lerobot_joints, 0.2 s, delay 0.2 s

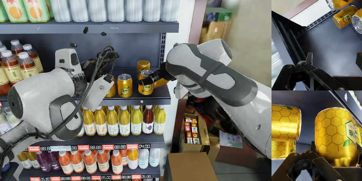R joints 35 -13 -8 -111 44 135 -59, 533 85 83, 33 74 -59, -89 45 6, 65. L joints -23 -57 8 -151 -20 177 -32, 447 199 192, 93 -34 -13, 7 54 -84, 82. Camera -108 2 474, 81 16 -57, 19 -98 0
{"right_j1.pos": 34.6, "right_j2.pos": -12.8, "right_j3.pos": -8.2, "right_j4.pos": -111.5, "right_j5.pos": 44.4, "right_j6.pos": 135.4, "right_j7.pos": -58.8, "right_grip.pos": 73, "left_j1.pos": -22.5, "left_j2.pos": -56.7, "left_j3.pos": 8.3, "left_j4.pos": -151.2, "left_j5.pos": -20.2, "left_j6.pos": 177.0, "left_j7.pos": -31.8, "left_grip.pos": 92}

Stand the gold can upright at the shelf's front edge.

{"right_j1.pos": 34.3, "right_j2.pos": -10.0, "right_j3.pos": -5.6, "right_j4.pos": -109.7, "right_j5.pos": 37.6, "right_j6.pos": 137.8, "right_j7.pos": -54.3, "right_grip.pos": 28, "left_j1.pos": -22.5, "left_j2.pos": -56.7, "left_j3.pos": 8.3, "left_j4.pos": -151.2, "left_j5.pos": -20.2, "left_j6.pos": 176.9, "left_j7.pos": -31.8, "left_grip.pos": 92}
